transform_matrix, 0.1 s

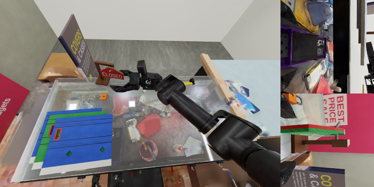R 522 125 195, 23 95 -21, 97 -24 0, 88. L 131 130 45, 94 -9 -33, -9 -100 1, 84. Camera 164 26 656, 50 -10 -86, -8 -99 7
right matrix: 0.054 0.972 0.229 0.522 0.202 -0.236 0.951 0.125 0.978 -0.005 -0.209 0.195; gripper: 0.088
left matrix: 0.330 -0.093 0.939 0.131 -0.026 -0.996 -0.090 0.130 0.944 0.005 -0.331 0.045; gripper: 0.084

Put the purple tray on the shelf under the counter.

right matrix: 0.053 0.971 0.233 0.523 0.201 -0.239 0.950 0.125 0.978 -0.003 -0.208 0.195
left matrix: 0.330 -0.075 0.941 0.154 -0.013 -0.997 -0.075 0.126 0.944 0.013 -0.330 0.042; gripper: 0.068
